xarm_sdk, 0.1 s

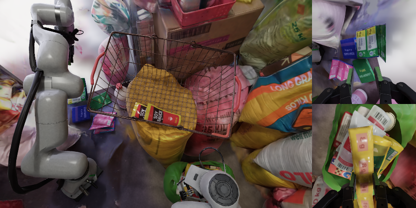R 311 -243 327, 12 -9 -99, 56 83 -1, 35. L 425 760 252, -53 -22 -82, 61 57 -55, 43. Camera 184 -80 1122, 34 25 -91, 59 -81 0
right.set_servo_cartesian([311.1, -243.2, 326.5, -179.6, 8.4, 145.8])
right.set_gripper_position(326)
left.set_servo_cartesian([425.4, 760.3, 252.3, -146.0, -9.4, 126.4])
left.set_gripper_position(402)

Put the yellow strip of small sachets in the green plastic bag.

right.set_servo_cartesian([307.5, -214.1, 300.6, -180.7, 7.4, 144.3])
right.set_gripper_position(4)
left.set_servo_cartesian([425.5, 760.4, 252.4, -146.0, -9.4, 126.4])
left.set_gripper_position(391)
